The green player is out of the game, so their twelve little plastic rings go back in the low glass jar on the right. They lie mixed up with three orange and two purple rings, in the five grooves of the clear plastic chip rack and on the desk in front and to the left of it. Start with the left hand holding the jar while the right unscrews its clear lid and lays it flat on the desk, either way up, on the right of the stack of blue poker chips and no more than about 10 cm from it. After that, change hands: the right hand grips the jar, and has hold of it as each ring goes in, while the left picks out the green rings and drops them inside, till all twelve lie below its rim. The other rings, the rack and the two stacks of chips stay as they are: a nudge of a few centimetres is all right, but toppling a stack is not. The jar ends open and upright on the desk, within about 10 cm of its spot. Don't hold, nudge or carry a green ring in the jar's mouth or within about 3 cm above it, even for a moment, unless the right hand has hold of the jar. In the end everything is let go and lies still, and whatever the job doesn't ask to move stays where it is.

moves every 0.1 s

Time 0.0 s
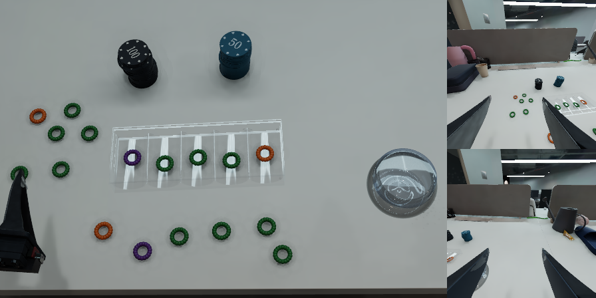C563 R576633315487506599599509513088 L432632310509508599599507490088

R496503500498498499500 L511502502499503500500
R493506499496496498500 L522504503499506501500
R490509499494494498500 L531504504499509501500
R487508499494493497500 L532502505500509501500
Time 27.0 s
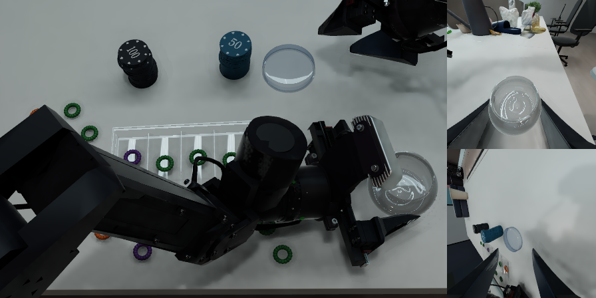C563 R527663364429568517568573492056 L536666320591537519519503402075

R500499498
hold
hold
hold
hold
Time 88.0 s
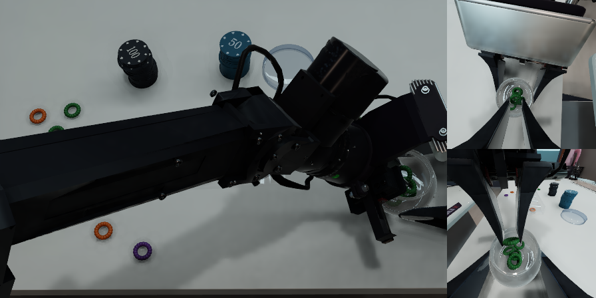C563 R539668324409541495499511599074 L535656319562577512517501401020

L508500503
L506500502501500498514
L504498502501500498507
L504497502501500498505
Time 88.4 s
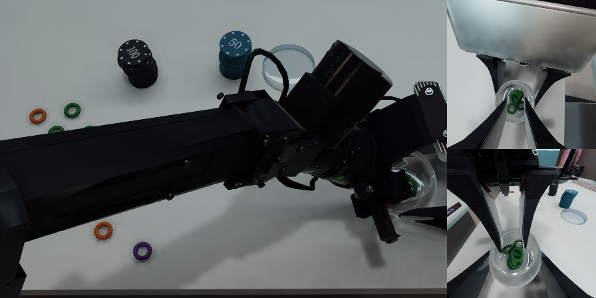C563 R539669324409541495499511599074 L536657320563577512517502401028

L503498501
L502497500
L502497500
L502497500
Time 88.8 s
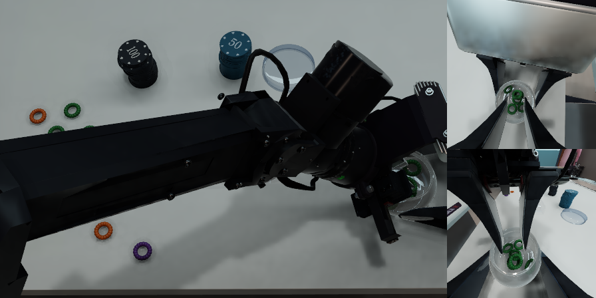C563 R539669324409541495499511599074 L536657320563577513517502401027

L502497500
L502498500
L502498500
L501498500
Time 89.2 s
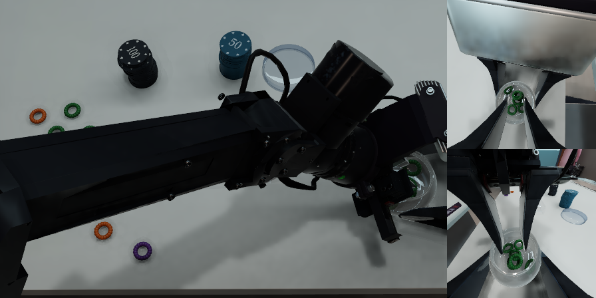C563 R539669324409541495499511599074 L537657320563576513517502401027

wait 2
L492491501
L484483503
L472483505
L466488505500501502500
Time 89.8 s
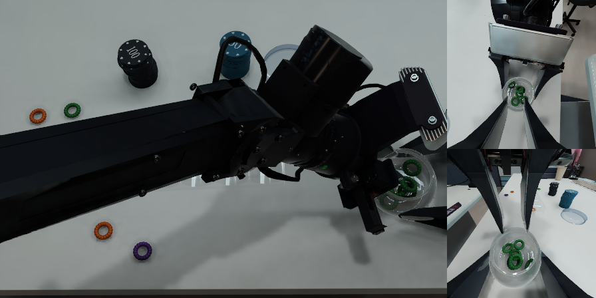C563 R539669324409541495499511599074 L531652321565575513517502402027

L462499505499502507500
L461503504499503511500
L462505502498504514500
L461505503498504515500
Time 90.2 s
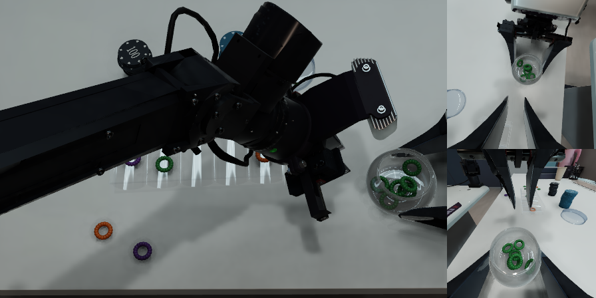C563 R539668324409541495499511599074 L519652323557582510516501401027

L460504504499504516500
L458505504499504517500
L458504504499505518500
L458505505499505518500
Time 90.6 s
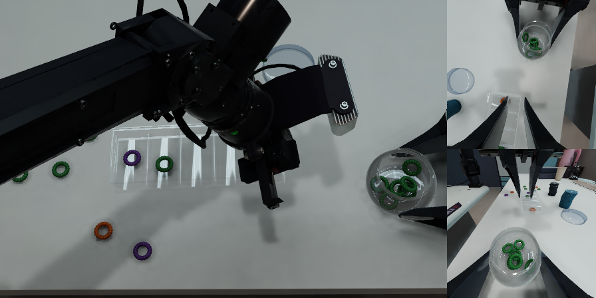C563 R539668324409541495499511599074 L505652326539592506510502401027

L458507504498505519504
L457509503498505520500
L457508503498505519500
L457506503498505519500
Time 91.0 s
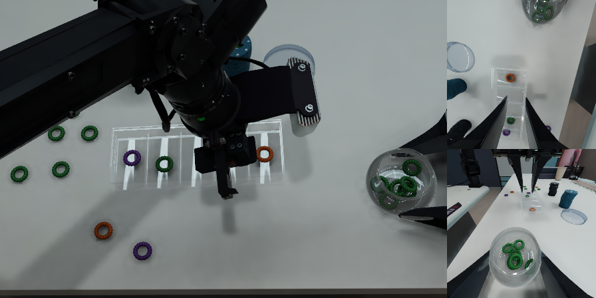C563 R539668324409541495499511599074 L492653329520598503505503400030

L457506503497504518500
L458506502497504517500
L471505500498503511500
L474505500498503509500
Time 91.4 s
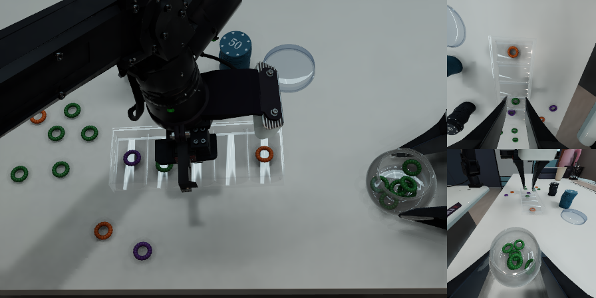C563 R539668324409541495499511599074 L482654330506600502502501400030

L475506500498503508500
L473507500498502509500
L479506499498502507500
L484508498498501505500
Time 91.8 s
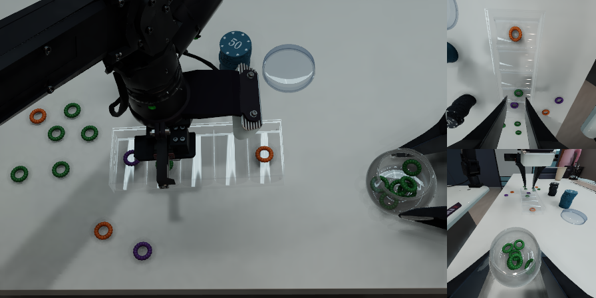C563 R539668324409541495499511599074 L476656332500600501500501400030

L488510496498501503500
L489511498498501503500
L490509499
L491508499
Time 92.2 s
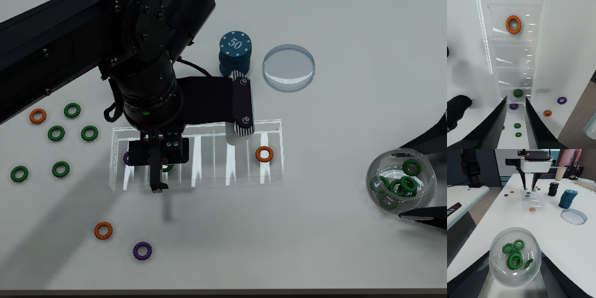C563 R539668324409541495499511599074 L474658332499600500499500400030

L490509497
L491509498
L492507498
L494504498
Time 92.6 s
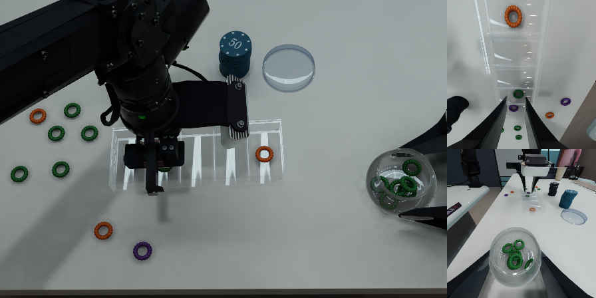C563 R539668324409541495499511599074 L472660332499600501499501400030

L494504497
L494503497
L494503496
L494503496
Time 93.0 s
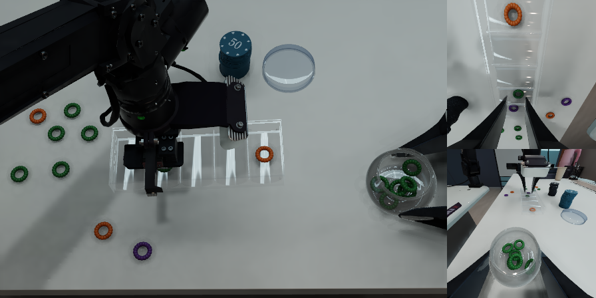C563 R539668324409541495499511599074 L472661332499600500499500400030

L495502497
L497501498
L499500499
L499500499
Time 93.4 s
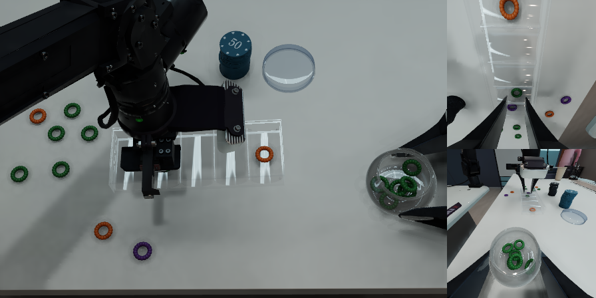C563 R539668324409541495499511599074 L471661331497600499499499400030

hold
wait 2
L500504500
L500508500
L500509501
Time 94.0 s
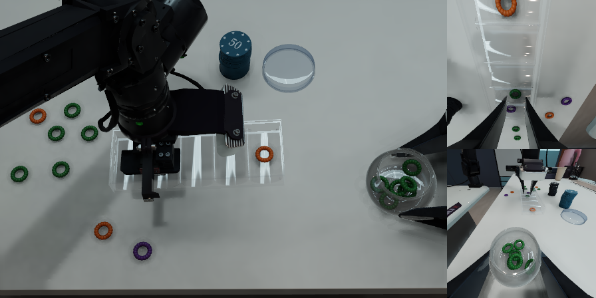C563 R539668324409541495499511599074 L471663331497600499499499400030

L500509502
L500509502
L500508501
L500506501
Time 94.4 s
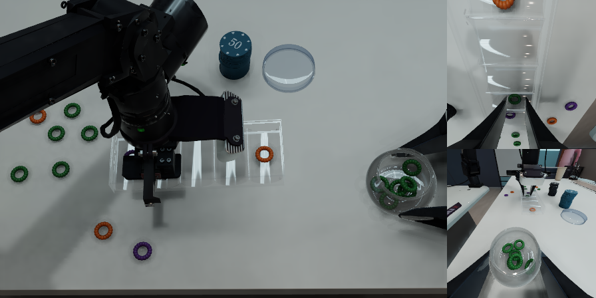C563 R539668324409541495499511599074 L470666331497600499499499400030

L501505501
L501503502
L501502501
L500502501501500500470
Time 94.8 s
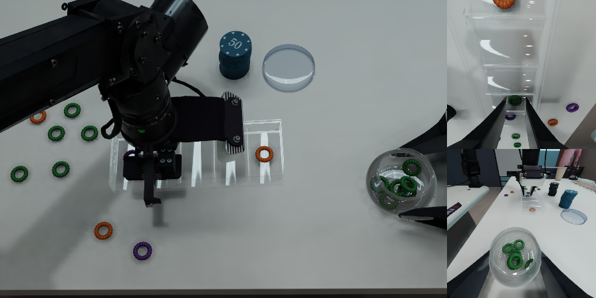C563 R539668324409541495499511599074 L471666331497600499499499400030

L500502501501500500470
L500502500500500500481
L500502499500500500481
L500502499500500500481
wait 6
L500491500
L500480500
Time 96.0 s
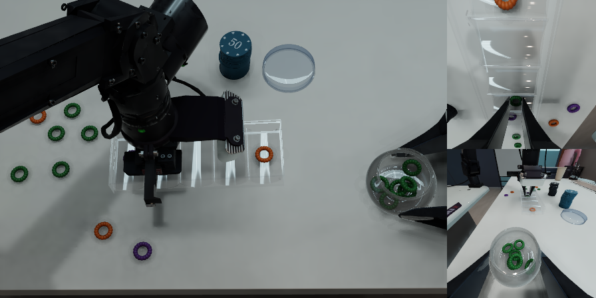C563 R539668324409541495499511599074 L471665331497600499499499400020

L505469499500500499490
L510463498501500497490
L523471496501500492490
L532481493500499488490
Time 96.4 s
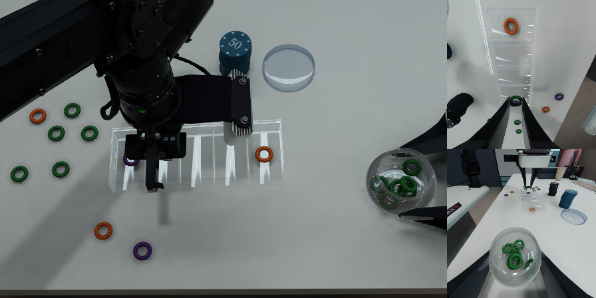C563 R539668324409541495499511599074 L475656331501600500497500400020

L539489492499499485490
L541490495500499483490
L542490496501499481490
L543490496501499480490
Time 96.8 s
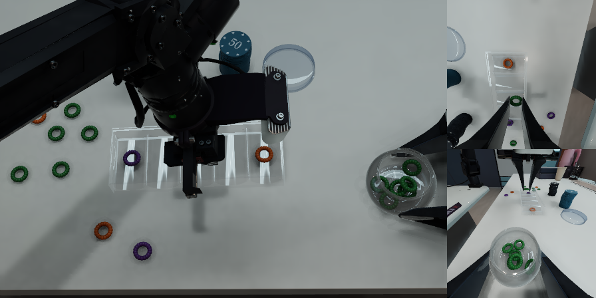C563 R539668324409541495499511599074 L488654328519598499498500400020

L543490495501499480490
L543490495501499480490
L543489495501499479490
L544489495500499479490
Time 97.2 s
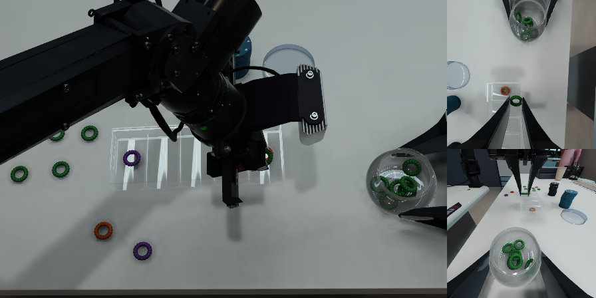C563 R539668324409541495499511599074 L501654326540592500498501400020

L544488496500499480490
L544487496501499480490
L543488495501500482490
L543488495500500483490
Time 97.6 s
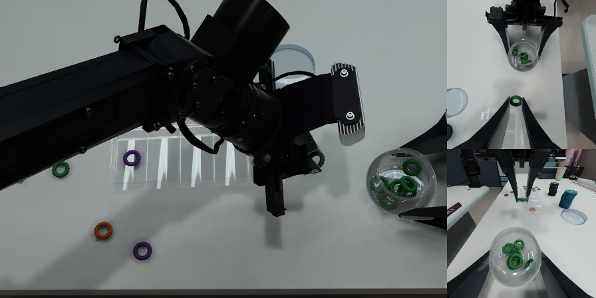C563 R539668324409541495499511599074 L512652324555583501499502400020

L543488496500500486490
L542491495499500490490
L539493495500500494490
L534493496500500496490
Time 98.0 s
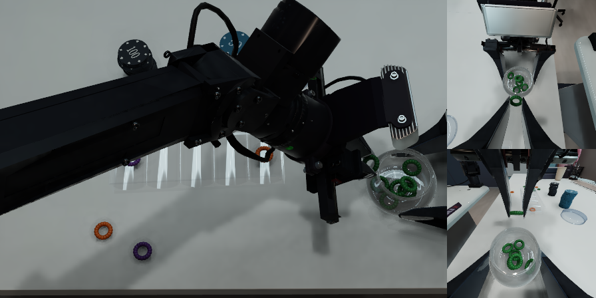C563 R539668324409541495499511599074 L526651321564577500499501400020

L527495498501499497490
L519500501
L514503502
L512503503
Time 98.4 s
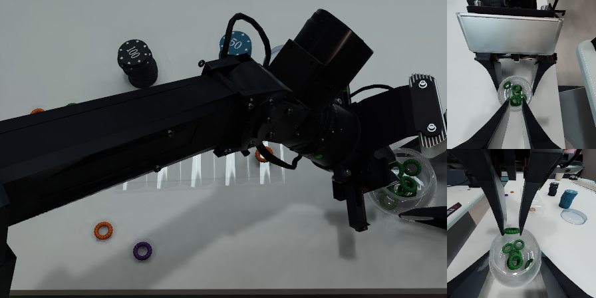C563 R539668324409541495499511599074 L533654320564577500499501400020

L511501502
L510500502
L510499502
L510500502
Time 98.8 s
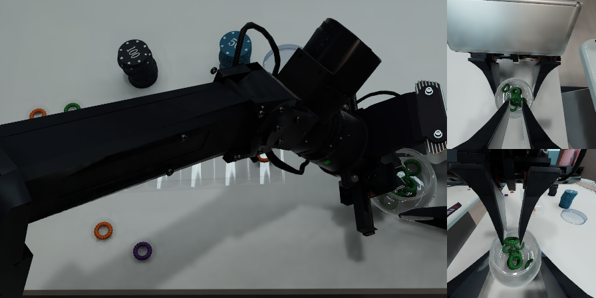C563 R539668324409541495499511599074 L535657320564577500499501400020

L508499502501500498514
L506498502501500498507
L504497502500499498505
L504497501
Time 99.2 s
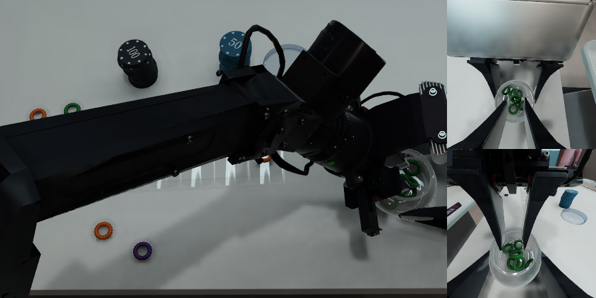C563 R539669324409541495499511599074 L536657320564577501500501400027

L503497501
L503497501
L503497501
L503497500
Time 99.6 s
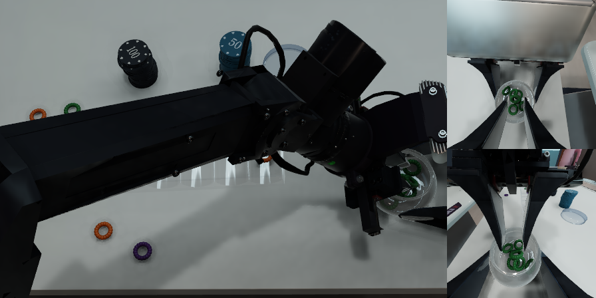C563 R539669324409541495499511599074 L536657320565576501500501400027

L503497500
L502497500
L502498500
L501498500
hold
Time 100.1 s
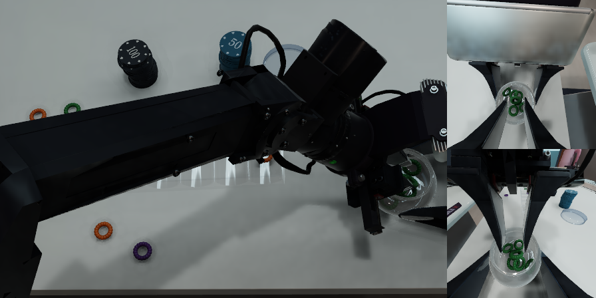C563 R539668324409541495499511599074 L537657320565576501500501400027

hold
hold
L491490502
L482482504
L470482507
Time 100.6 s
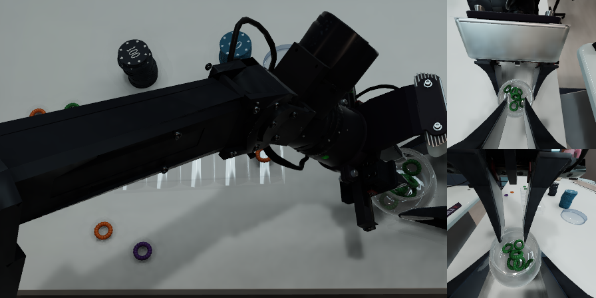C563 R539668324409541495499511599074 L534653321566575501500501400027

L464488509
L460498508500500504500
L459502507500500506500
L460503506499500508500
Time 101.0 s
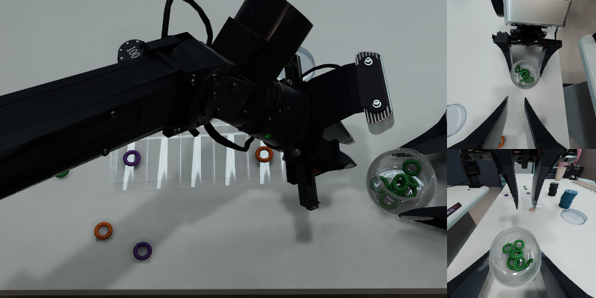C563 R539668324409541495499511599074 L519651326563578502502501400027

L459504507499499509500
L459504506499498511500
L458504507499498513500
L457505507499497514504
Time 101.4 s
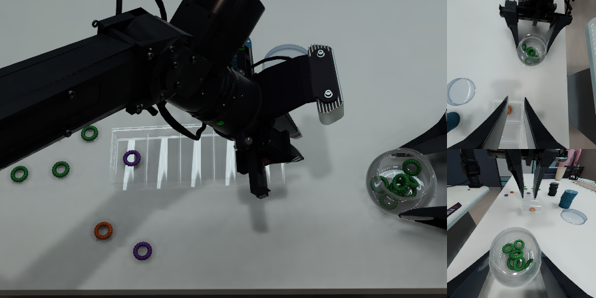C563 R539668324409541495499511599074 L506652328553585502505499400028

L457504508499497514500
L457503509499497514500
L457502509499497515500
L456503508499497515500
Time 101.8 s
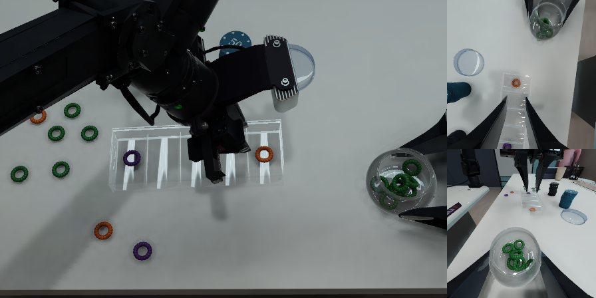C563 R539668324409541495499511599074 L492652333539592503510499401030

L456504507498497515500
L456505506498497515500
L456505507498497516500
L456506506497497516500
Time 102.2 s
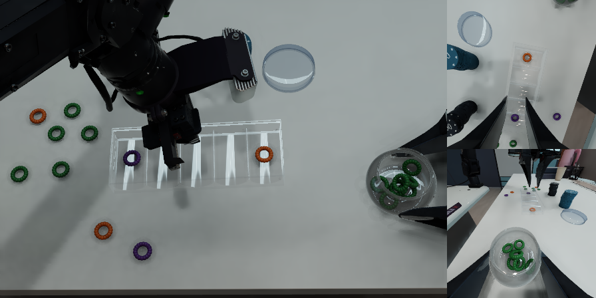C563 R539668324409541495499511599074 L480652336526596503514499401030

L455506506497498515500
L455505505497498514500
L456505506497498514500
L456505506497498514500
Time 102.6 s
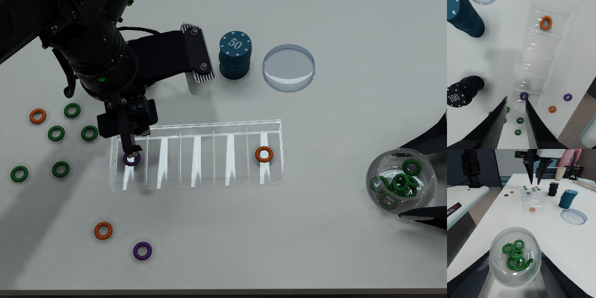C563 R539668324409541495499511599074 L464654340510600502519500402030

L456505505497498513500
L470503501498499509500
L475505501498500506500
L476507501498501505500
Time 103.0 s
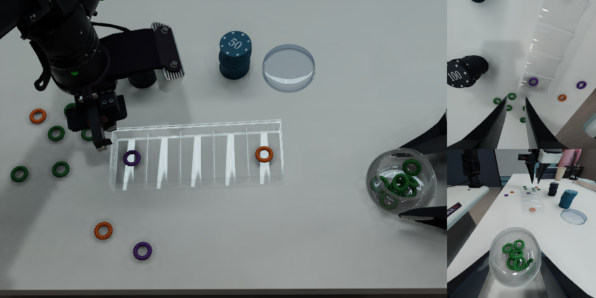C563 R539668324409541495499511599074 L455655342502600501521501402030

L474509501498500505500
L480507499498500505500
L488510498498501504500
L492513497498502503500
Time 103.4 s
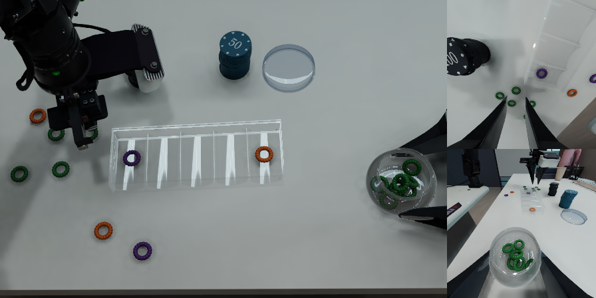C563 R539668324409541495499511599074 L450657344499600501522501402030

L492514497498501502500
L492511497
L492509497
L492510497
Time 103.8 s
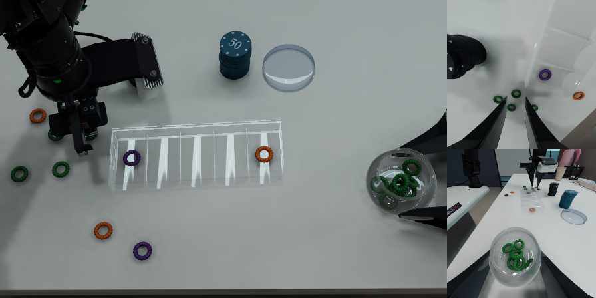C563 R539668324409541495499511599074 L449661344499600501521501402030

L493510497
L494510497
L494506496
L495504495
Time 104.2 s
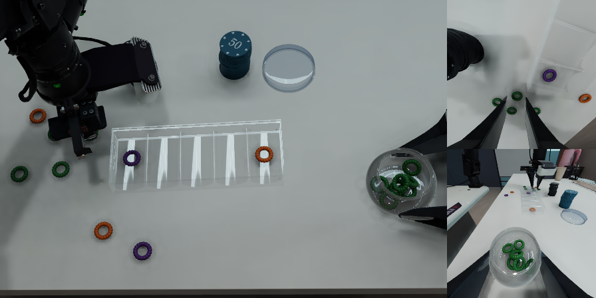C563 R539668324409541495499511599074 L448663344499600501521501402030

L496502495
L496502496
L496502496
L496502496
L496502496
L497502497
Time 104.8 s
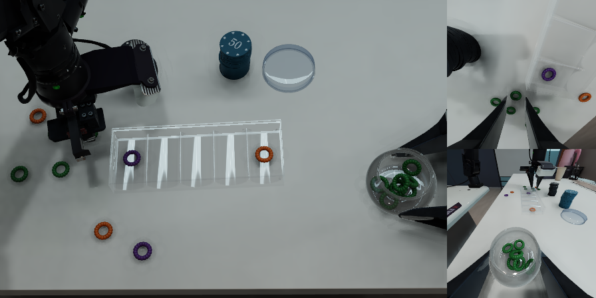C563 R539668324409541495499511599074 L448663343498600500521500402030

L498501498
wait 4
L498502501
L497503503
L498506503
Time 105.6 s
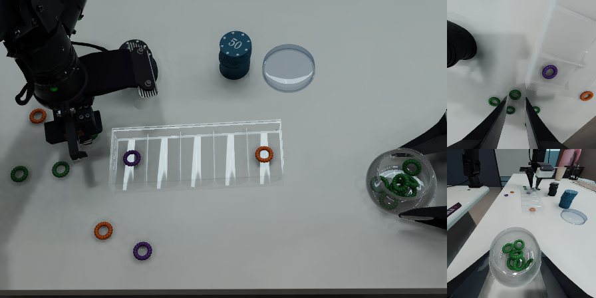C563 R539668324409541495499511599074 L446664343498600498521499402030

L500507503
L501507503
L501506502
L501505502
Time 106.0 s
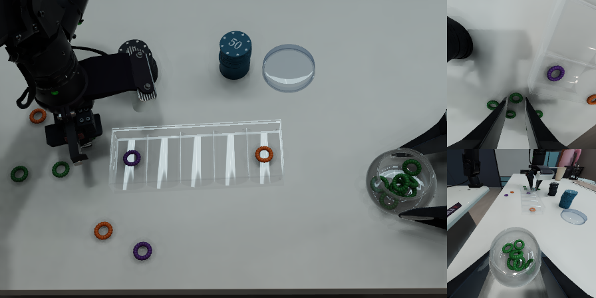C563 R539668324409541495499511599074 L446667343498600498521499402030

L501504502
L501503502
L501502502
L501502502501500500470
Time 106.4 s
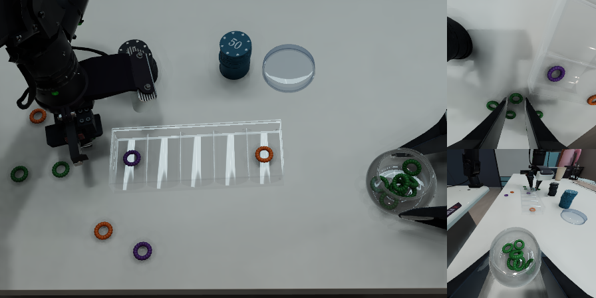C563 R539668324409541495499511599074 L446667344497600499521500402025

L501502502501500500470
L501502499500500500481
L501502498500500500481
L501502499500500500481
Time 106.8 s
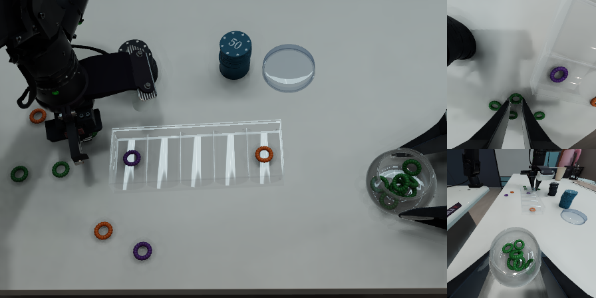C563 R539668324409541495499511599074 L446667344497600500521501402020

L501502499
L501502499
L501502499
L501502499
L501502499
L501502499
L501502499
L501502499
L501491499
L501480499
L504469498
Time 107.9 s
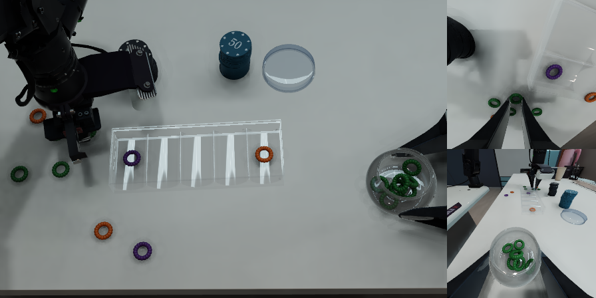C563 R539668324409541495499511599074 L446664343497600498521499402020

L508462499
L519467496502500497490
L528477493502500494490
L535486491502500491490
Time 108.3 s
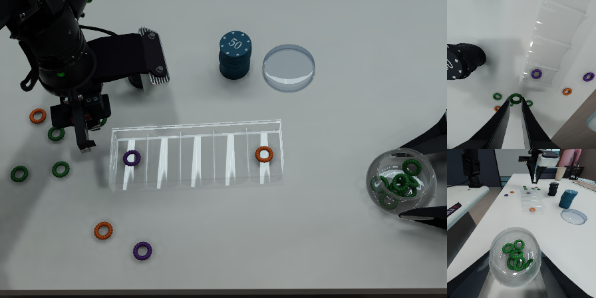C563 R539668324409541495499511599074 L453655341500600499519499402020

L538490492503499490490
L538491493503499488490
L539492494504499487490
L539491495504499486490
